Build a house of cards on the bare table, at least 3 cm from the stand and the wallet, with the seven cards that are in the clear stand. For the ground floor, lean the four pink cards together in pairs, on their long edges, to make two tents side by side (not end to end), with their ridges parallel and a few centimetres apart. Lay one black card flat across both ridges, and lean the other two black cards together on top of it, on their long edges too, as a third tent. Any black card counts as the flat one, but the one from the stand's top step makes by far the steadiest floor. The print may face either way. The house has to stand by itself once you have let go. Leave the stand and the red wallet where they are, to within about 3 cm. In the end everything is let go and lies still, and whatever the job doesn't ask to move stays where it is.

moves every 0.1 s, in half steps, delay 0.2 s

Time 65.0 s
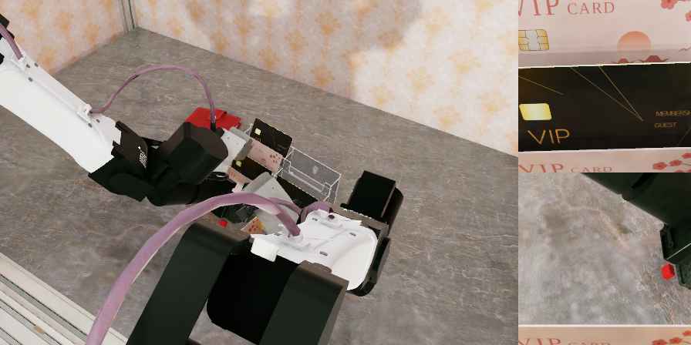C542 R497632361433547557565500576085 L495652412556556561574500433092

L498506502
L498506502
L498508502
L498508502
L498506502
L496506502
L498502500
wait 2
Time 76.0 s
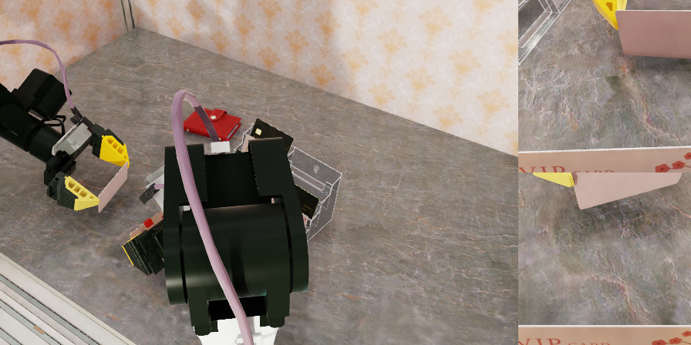C542 R462651385431549554563503578085 L442649406586538466460508409085

R501494516506504500500 L506490476490510493500
R501494512 L504486478490508493500
R500496506 L502486480490508493500
L502488480490508493500
L502488478490508493500
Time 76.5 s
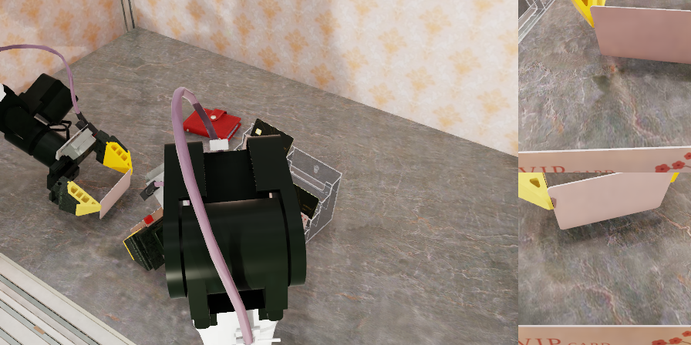C542 R462651387433547557565500576085 L443651405585539463458506409085

L502490480490506495500
L499494484492504497500
L499498490494502500500
L496500494
L498502496
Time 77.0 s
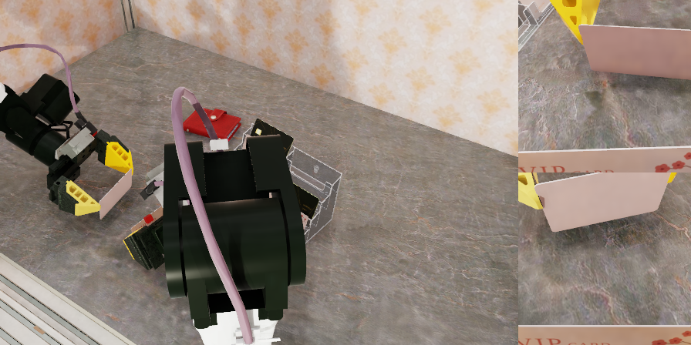C542 R462651387433547557565500576085 L444649403585535460455505411085

hold
hold
hold
R487494513502494498500 L517500489502508498500
R478490524502492498500 L534496481504516496500
R476494526502490498500 L535496483504516494500
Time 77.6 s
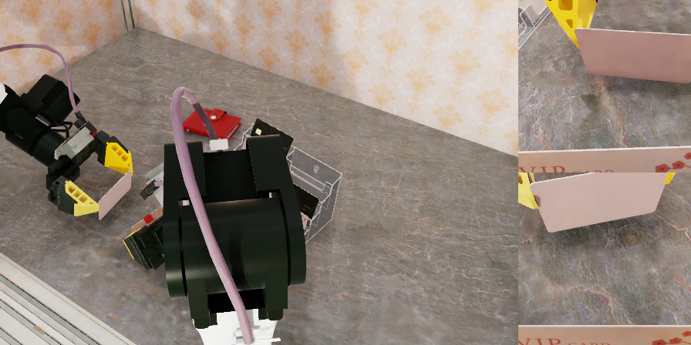C542 R462650387433547557565500576085 L444649402584534459455504411085

R479510514498492498500 L535494491504514494500
R484524503494492498500 L532494497504510494500
R484524501494492498500 L530496496504510496500
R486520501494494498500 L528498496504510496500
R486518501496494498500 L526498502502506496500
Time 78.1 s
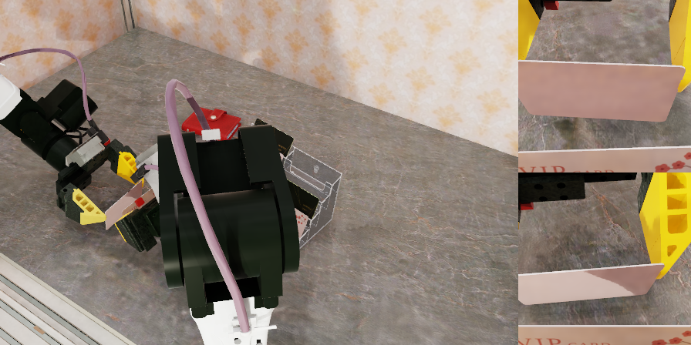C542 R458647393431544557562497578085 L449650397579534449445503416085

R490520495494494498500 L520498506
R495526492492496497500 L512502503502502498500
R499530490492496497500 L510502505502502498500
R499532488490496495500 L508504505
R499534484490496495500 L506506504500500498500
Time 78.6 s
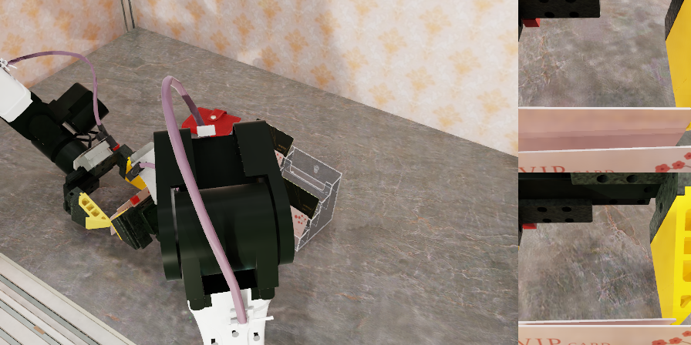C542 R456648395430544556561497579085 L451651395577534446442502419085

R499528486492496497500 L506502506
R501524488494496498500 L506500506
R501524488494496498500 L506498506
R501520488494496498500 L508498507
R501520488494496498500 L508498507
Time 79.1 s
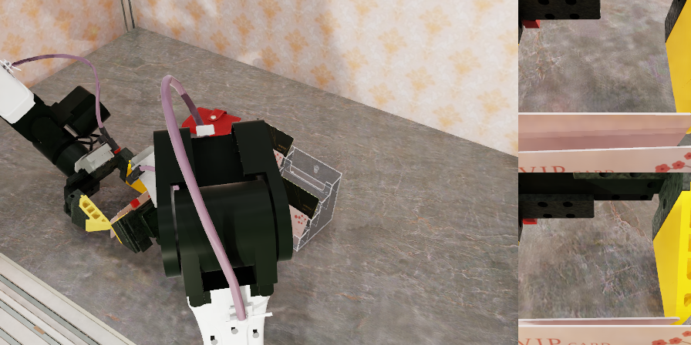C542 R455649394430546555561498579085 L451652394576534445441500419085

R501520488494496498500 L508498507
R501518488494496498500 L506498506
R501514490 L504498504
R501508492 L504498504
R500504494 L502498502
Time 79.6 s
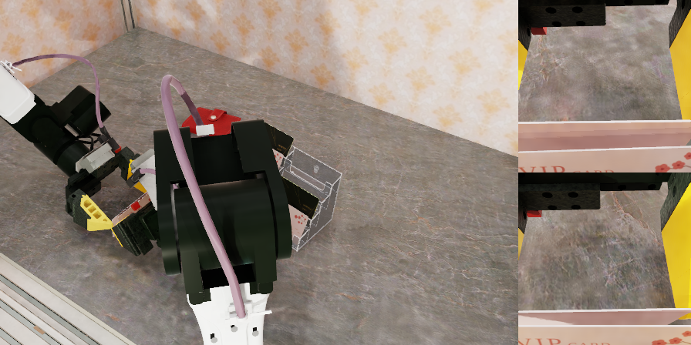C542 R455651394430547554561499580085 L451652395577534445441501419085

R500504496
hold
hold
hold
hold
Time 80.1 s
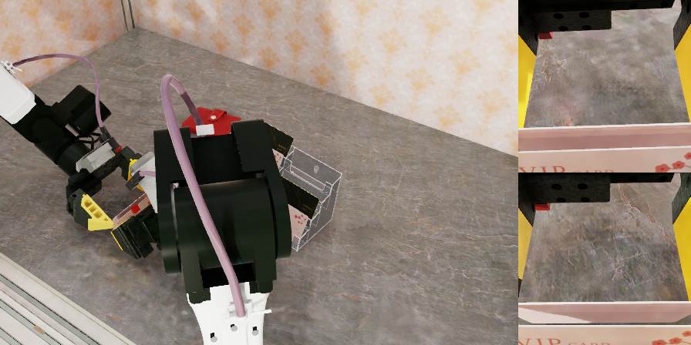C542 R455652393429548552559500581085 L452652395577533445442502419085

hold
R498502502 L502500502502500502500
R498504502 L504504500
R498504504 L504504500
R498502506 L502506498500502504500
R498498506 L502506500
R498494506 L502506500
R497494508 L498508496
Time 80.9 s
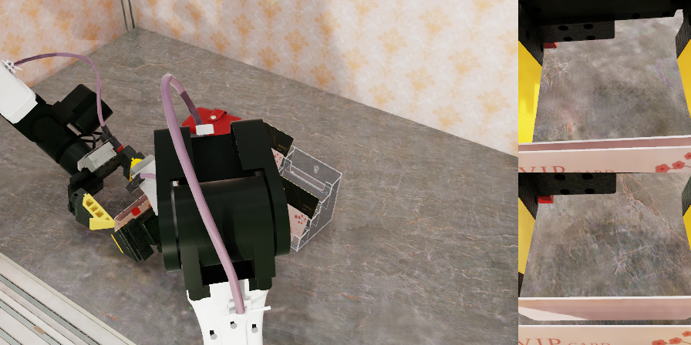C542 R455653392429549551559501581085 L453651395577533445441503419085

R497494508 L496508496
R497494508 L496508496
R497494508 L496508498
R498494506 L496506500
R498494506 L496506500
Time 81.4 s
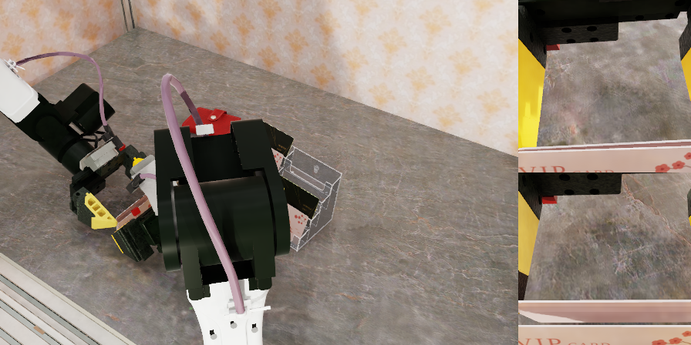C542 R455653392429549551559501581085 L453651395576533445441502419085

R498494506 L498504500
R500494506
R502494506
R502494506
R502496506
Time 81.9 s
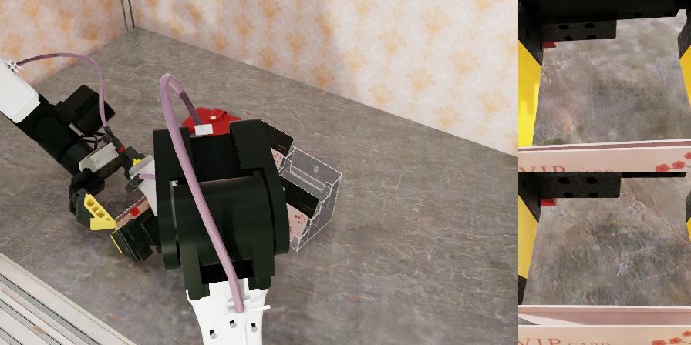C542 R455653392429548551559500581085 L453652395576534445441501419085

R502496504
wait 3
R502502500 L500502500
R500504498 L498506500498500502500
R500506498 L498506498
R500508498498500500500 L498508498
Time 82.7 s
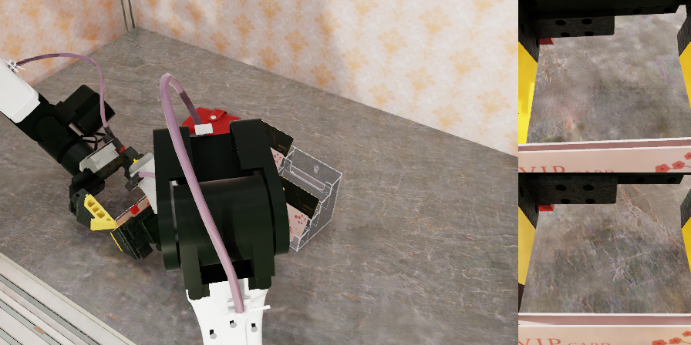C542 R455653393429548552559500581085 L453652395576534445441501419085

R498508496 L498506500
R498508496 L498506498
R498508496 L498504500
R498506496 L498504500
R498506496 L498504498
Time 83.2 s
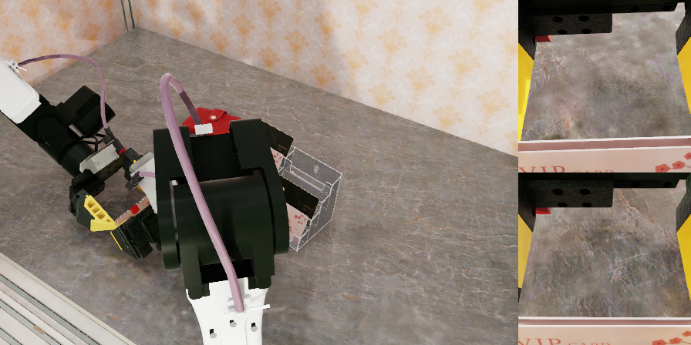C542 R455653393429548553559499580085 L453652395576535445441501419085

R500504496
R500504496
R500504496
R500504496
R500504496
R500504496
R500504496
R500504496
R500504496
R500504496
R500504496
R500504496
R500504496
R500504498
R502504498
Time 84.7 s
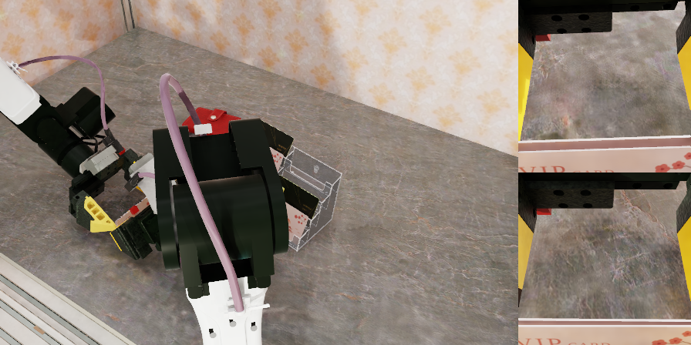C542 R454653393429548552559500581085 L452653395576535444441501419085

R502504498
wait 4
R500500500500500500509 L500500500500500502508
R500500500500500500509 L500500500500500502508
R500500500500500500506 L500500502500500502506
hold
hold
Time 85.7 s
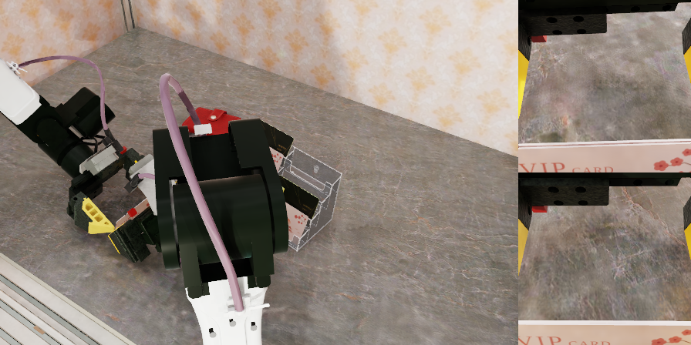C542 R454653393429548552559500581092 L452653395576535444441500419092

hold
R500472504506500500500 L506478506509500493500
R499442508514500503500 L511456511515500485500
R506436506516502503500 L505450512517498483500
R512430503518504503500 L499446516518496481500
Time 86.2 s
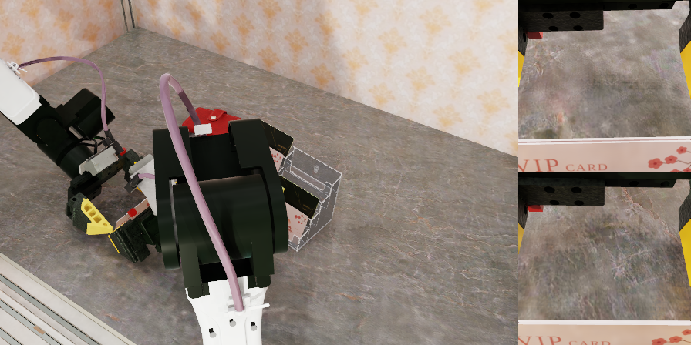C542 R455653393429548552559500581092 L452653394575535444441499419092

R518434495516504503500 L488454519515492485500
R523444490514506501500 L478464520511488489500
R537444483514510501500 L464464525513482489500
R548440478514512501500 L454460528513480487500
R566432477516522503500 L445462540513474489500
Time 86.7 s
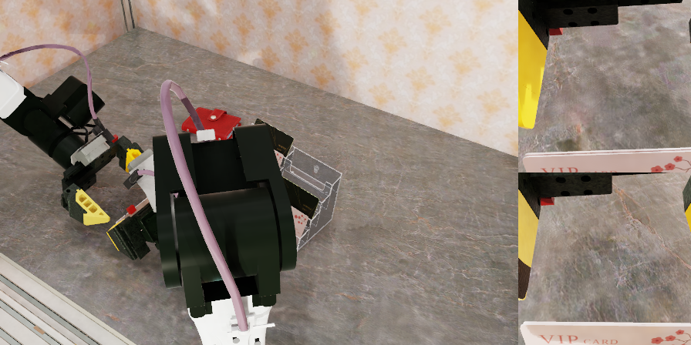C542 R456648390430546554560498580092 L450647396579534449444507417092

R578426480518530503500 L442468550513470491500
R591434489516552505500 L459478533509480493500
R596438504513568507500 L479484514506492494500
R608446508513592511500 L494486500506500494500
R623446512515612515500 L498486498504502494500
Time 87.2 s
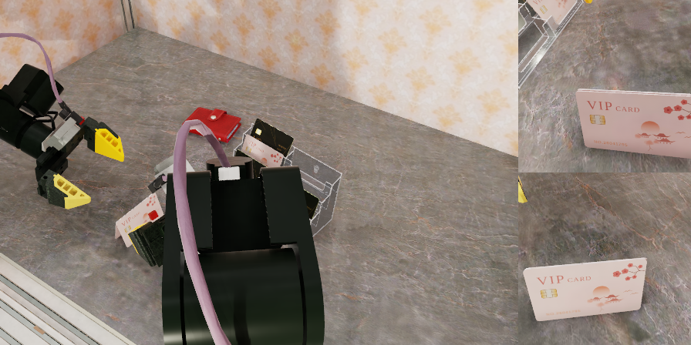C542 R469642383440544567573496568092 L441644405588534466460512409092

R628454506517624515500 L498486500506500494500
R626456504519628518500 L498484500506500494500
R620472507517628513500 L498486500506500494500
R620486507515630511500 L500490500504500494500
R613488513517624509500 L500496500
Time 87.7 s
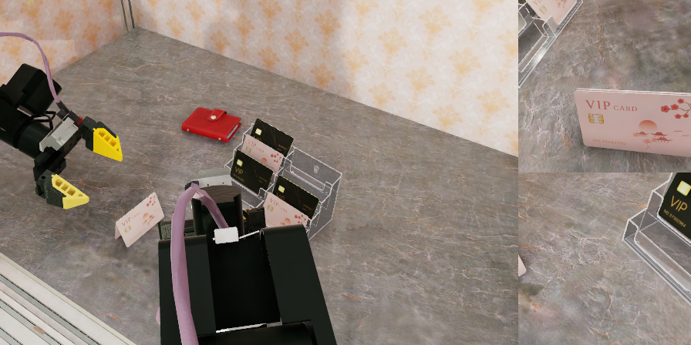C542 R487643381489545588599500513092 L440643404588534466460514409092

R607484520521618508500
R592472531524594504500 L502496502
R575474536524572504500 L502494502
R553482534514546499500 L502496502
R539490537508528499500 L502496502
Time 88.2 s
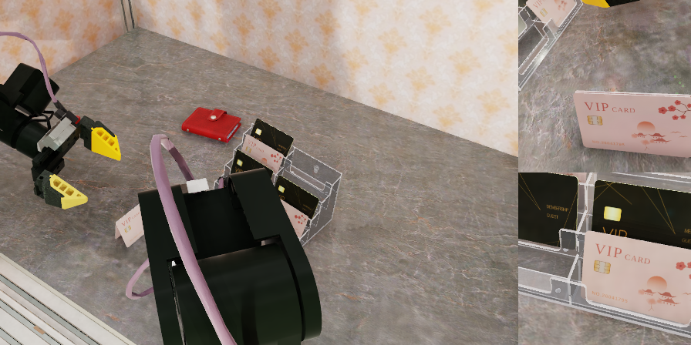C542 R502647384542544579588502452092 L440643404588534466460514409092

R536496527502520496500
R535502519500516496500
R529498514500514496500
R527492516504514496500
R521482516506512496500
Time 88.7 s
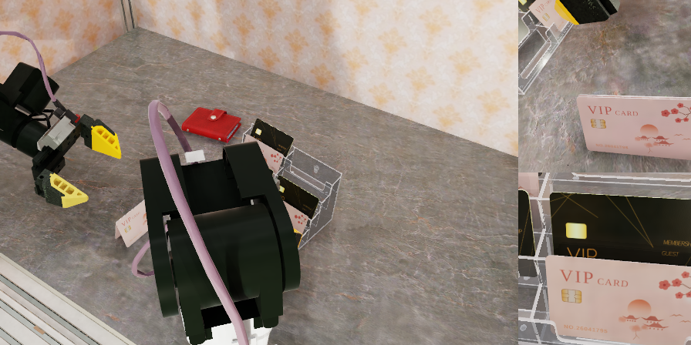C542 R507651388552545573581501441092 L440642404588533466460516410092

R517476513508510497500
R515474513508510497500
R515474513508510497500
R515472513508510497500
R515474511508510497500
R513480507506508498500
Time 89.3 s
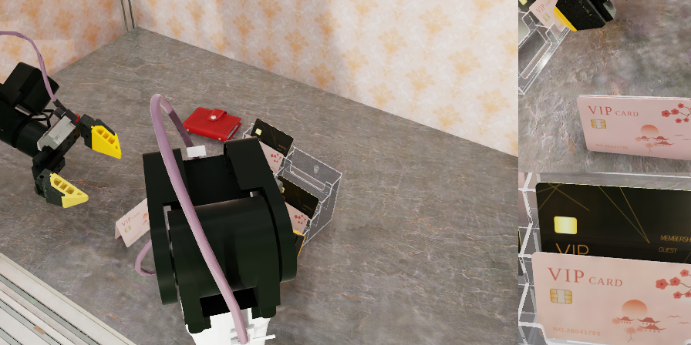C542 R508652389553545571580500440092 L440642404588533467460515410092

R508488503504506498500
R504492500
R500494500
hold
hold
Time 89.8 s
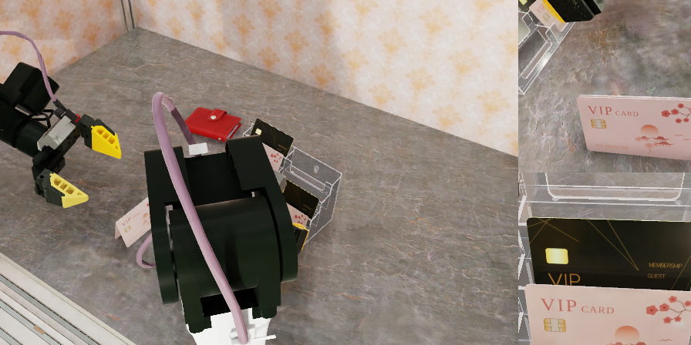C542 R510650390557542570577501437092 L440642404588533467460515410092

hold
hold
hold
R498498502
R498498502
R498498502
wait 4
R507498513502502502500
R512500521502506502500
R512502521502506502500
R517518513496506500500
R518532505492506499500
R518536503490506497500
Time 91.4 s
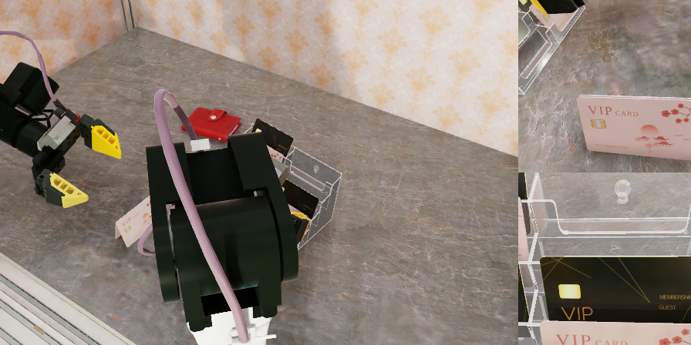C542 R511646393558540571576505435092 L440642404588533467460515410092

R516532503492506497500
R516532501490504497500
R514528499492504499500
R514528497492504499500
R510528497492504497500
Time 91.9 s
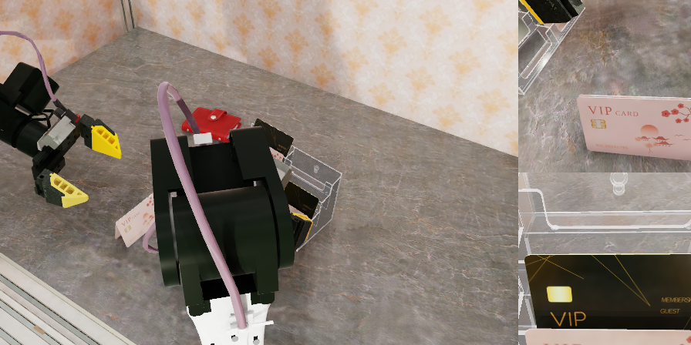C542 R512649395560542569575503434092 L440642404588533467460515410092

R508530497492502497500
R508528495492502499500
R508522495494502500500
R508518497494502500500
R506518496494502500500
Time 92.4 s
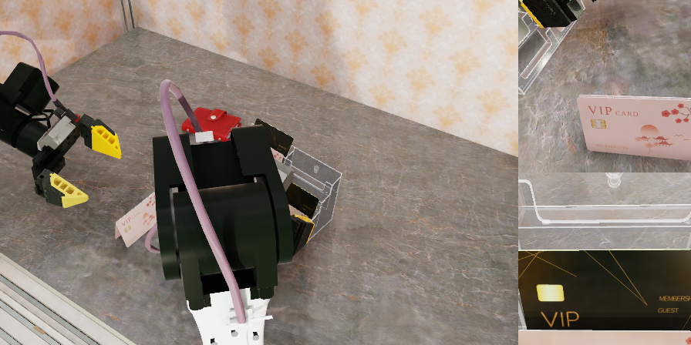C542 R513651395560542568574502433092 L440642404588533467460515410092

R506520496494502500500
R506518496494502500500
R504516494
R502508496
hold
hold
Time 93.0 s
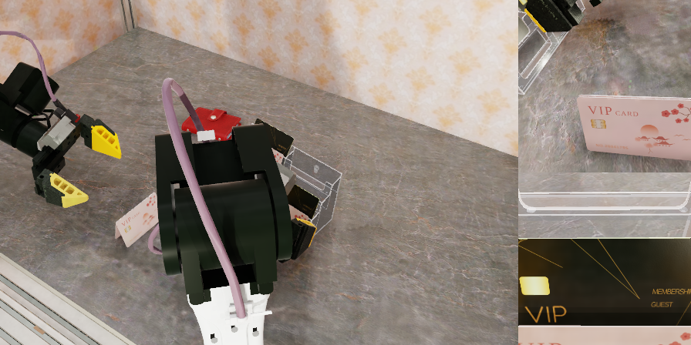C542 R514653394561544566573500432092 L440642404588533467460515410092

hold
R500500500500500500489
R500500500500500498489
R500500500500500500494
hold
hold
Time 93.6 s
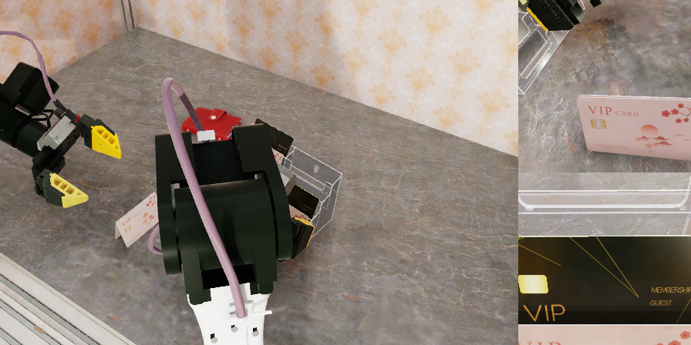C542 R514653394561544566573500432085 L440642404588533467460515410092

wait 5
R500476502508500501500
R500450504514500501500
R502432504520500504500
R504416504524500504500
R502406500526500504500 L512478525501482508500
R502408496526500504500 L526456548503462514500
R492408497524494504500 L557438561504442520500
R482410499524486502500 L583434567502428522500
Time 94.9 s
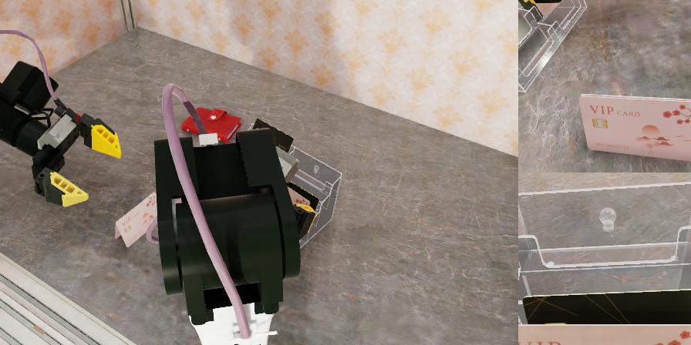C542 R514643396561538570573508432085 L440641405589534469463514408092

R460418493518466497500 L592458557492418531500
R441428487513446491500 L589474561487408539500
R418442472513420485500 L587488563487404543500
R399448460518400479500 L582500561486402547500
R390460449522386476500 L578510558484404547500
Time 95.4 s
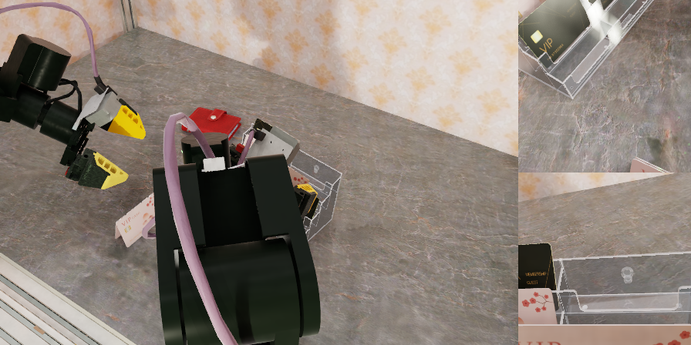C542 R511631394552531580580514442085 L456632407586552496491507401092

R386462449526380474500 L572510552484406545500
R391476451528380474500 L569500546487412539500
R387490451528378476500 L567492541487416533500
R388494445532378476500 L563496537488424529500
R388494441536378479500 L559502535488430527500
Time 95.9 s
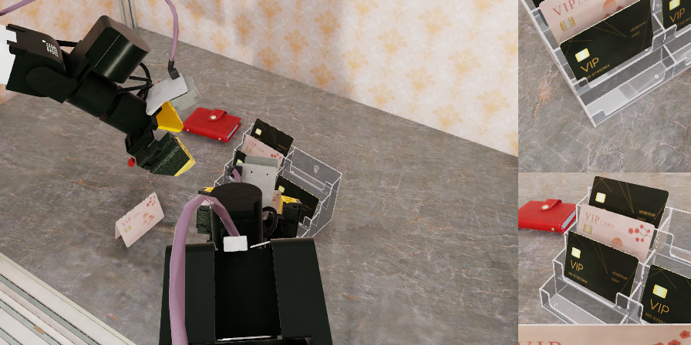C542 R499634383502528596600507496085 L476629410565573522533499406092

R392496445538384481500 L560508531490440523500
R397494452541388483500 L562510527492448519500
R408500467535408489500 L556512522495458516500
R423500482531428494500 L552516522497466512500
R440496499524452498500 L542520521499476508500
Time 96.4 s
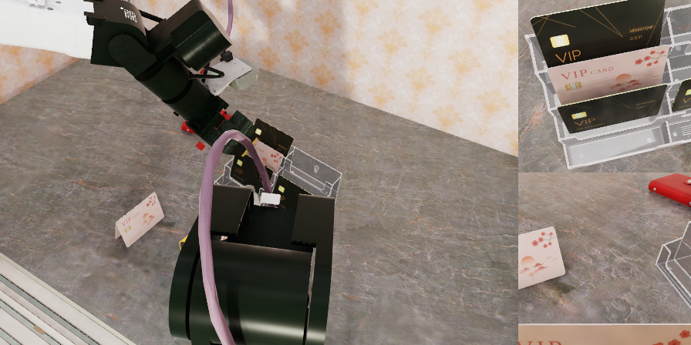C542 R487644376449525582585503552085 L493626413548582531562494422092

R451500506516468499500 L536524523504482506500
R458498501512474499500 L528534526506486506500
R456498495508476499500 L524542532510488507500
R463496491510478499500 L516552531509490511500
R465494491510480499500 L510558529509492513500
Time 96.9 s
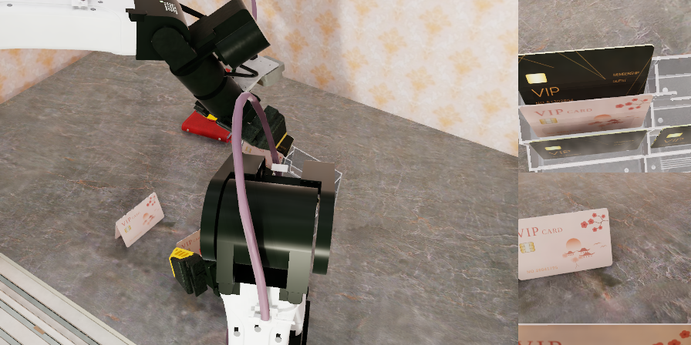C542 R480650378434524571574504567085 L501627415543585531569492428092

R471492490510482499500 L512548527509492509500
R475484490512484499500 L510538527510492507500
R479480492514484499500 L510524527512492505500
R479480490514484499500 L510518527512492503500
R479480490514484499500 L510514525512492503500
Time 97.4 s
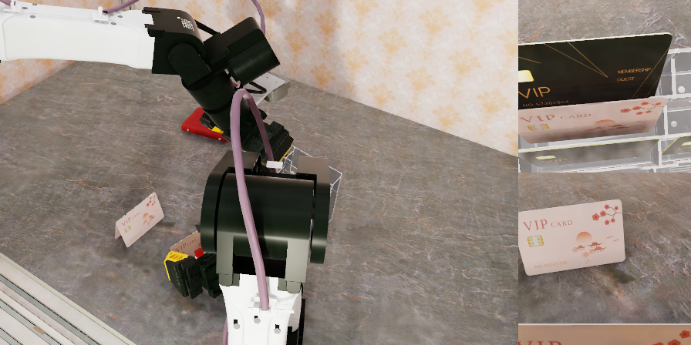C542 R478652378432525569572505569085 L502634415538587530570494429092

R479480488514484499500 L508516525512492503500
R481482490512486499500 L508516525512492503500
R487488493508490499500 L508518525510492503500
R492492495504496500500 L506516523510494503500
R498494498 L505508516508496501500
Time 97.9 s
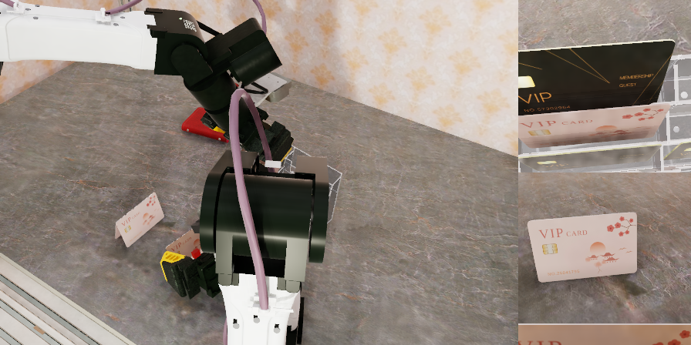C542 R476650378429522566569502573085 L502635416537587532570496429092

L503496512504498498500
L506492506
L506492504
L506494502
L504496502
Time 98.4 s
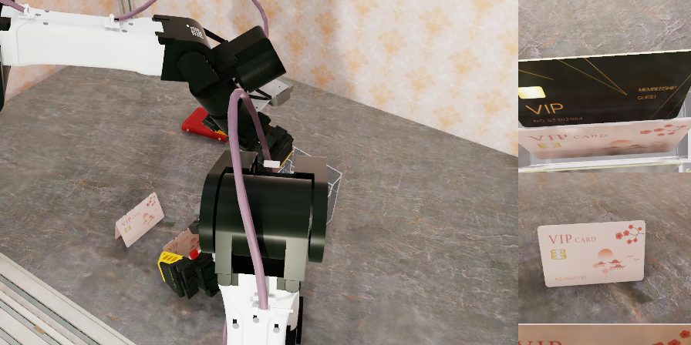C542 R475649377427521566567501574085 L502637418535587535572499431092

L504496500
hold
hold
hold
hold
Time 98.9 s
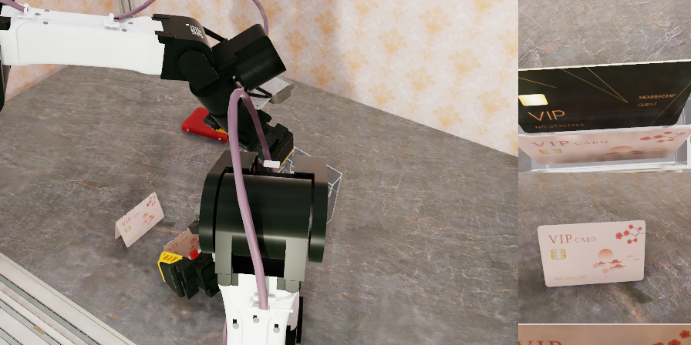C542 R475649377427521566567501574085 L503636418536586536572499431092

hold
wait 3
L498512500498498502500
L498520502498496506500
L498524504496496506500
L498530504495496508500
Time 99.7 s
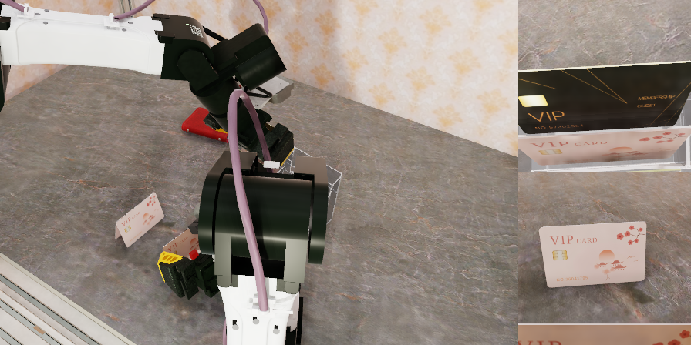C542 R475649377427521566567501574085 L503636418536586536572499431092

L492534503495496510500
L492532503495496510500
L492530503495496508500
L492526503497496508500
L492524501497498508500
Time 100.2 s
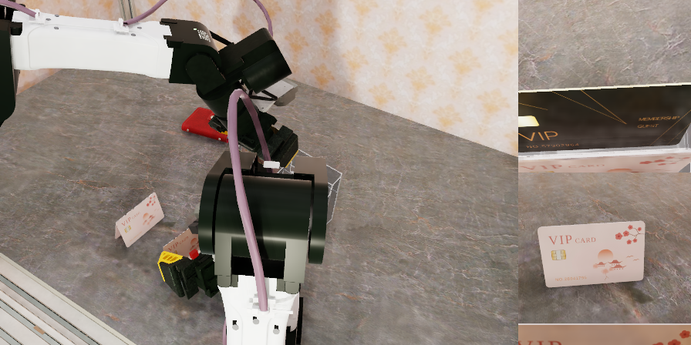C542 R475649377428521566568501574085 L505639420535586536573499431092

L492522501497498508500
L490520501497498508500
L490520499497498508500
L488522499497498508500
L486522499497498508500
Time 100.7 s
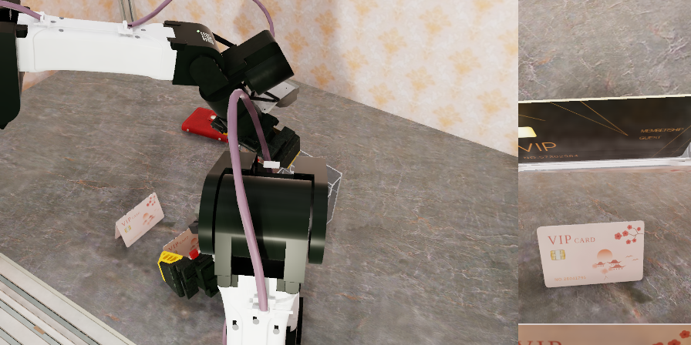C542 R476649377428521566568501574085 L505640420535586536573499432092

L486522499497498508500
L486520499497498508500
L488520499497498508500
L488520499497498508500
L490518499498498506500
L492518499498498506500
L492516499
